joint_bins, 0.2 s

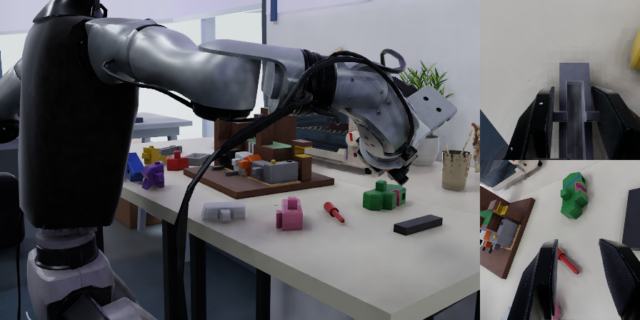R joints -19 -81 10 29 84 40 49, 306 -301 107, 72 56 -41, 24 -75 -62, 32. L joints 29 35 29 -36 -86 40 60, 167 355 21, 47 53 -70, 75 -67 0, 29. Camera -232 -733 236, 55 81 -19, 83 -56 0

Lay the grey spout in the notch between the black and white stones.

128 128 128 128 128 128 128 103 139 132 141 125 138 126 90 52
